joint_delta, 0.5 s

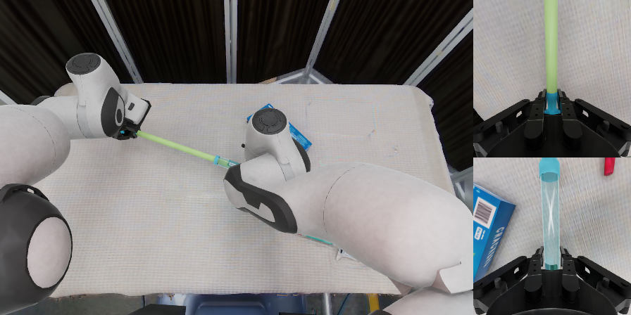R joints 11 20 11 -129 -7 149 89, 499 -50 68, -1 0 -100, -95 30 1, 26. L joints 9 28 0 -113 2 142 69, 614 349 82, 2 2 -100, -96 29 -1, 18. Camera 233 3 870, 37 1 -93, 6 -100 1

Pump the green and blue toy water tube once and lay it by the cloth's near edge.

R505496497497495503514474 L533558493583486456551483
